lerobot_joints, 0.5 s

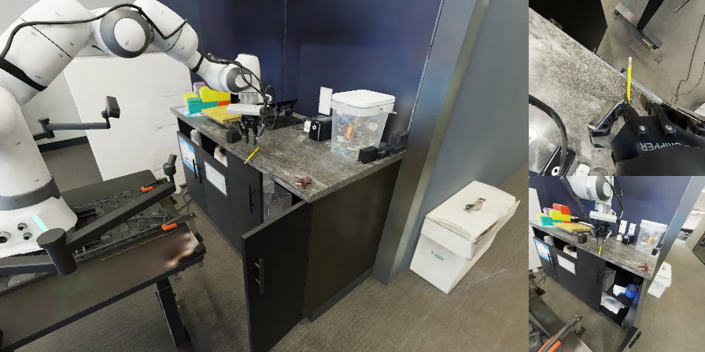R joints 10 51 2 -74 -3 125 -26, 729 147 65, -1 -1 -100, -64 77 0, 33. Camera 204 -797 497, 46 74 -49, 84 -54 -2
{"j1.pos": 9.9, "j2.pos": 51.2, "j3.pos": 2.1, "j4.pos": -73.9, "j5.pos": -2.8, "j6.pos": 125.0, "j7.pos": -26.3, "grip.pos": 37}

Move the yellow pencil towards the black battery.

{"j1.pos": 9.5, "j2.pos": 55.6, "j3.pos": 2.3, "j4.pos": -73.0, "j5.pos": -3.1, "j6.pos": 128.8, "j7.pos": -27.7, "grip.pos": 26}
